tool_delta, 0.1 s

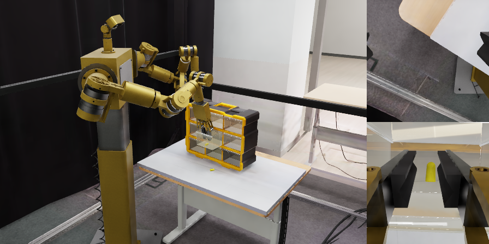R 131 754 1830, 21 95 25, 76 0 -65, 21. L 81 724 2259, 3 100 -2, -8 -2 -100, 91. Camera 921, 0 34 94, 100 0 0

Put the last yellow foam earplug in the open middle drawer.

R500504499500500501501 L500500500500500500500
